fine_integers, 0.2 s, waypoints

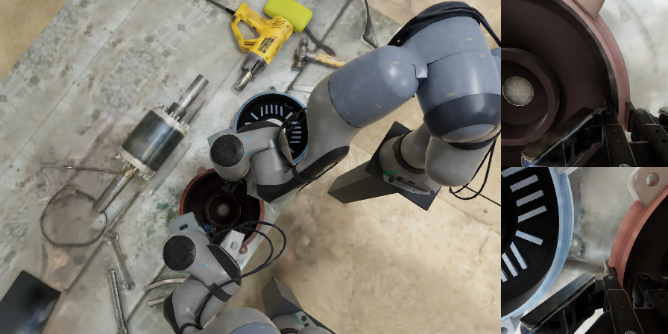R 396 12 56, -2 -1 -100, -25 97 0, 13. L 343 237 56, -6 0 -100, -26 97 2, 13. Camera 279 108 1130, 9 -13 -99, -82 -57 0
39573,1199,5565,3887,-30966,50,1322,34321,23665,5635,4069,-30576,-135,1319

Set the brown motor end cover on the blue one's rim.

40392,1398,12240,3917,-31125,-26,4,34872,23650,12347,3829,-31185,-51,14
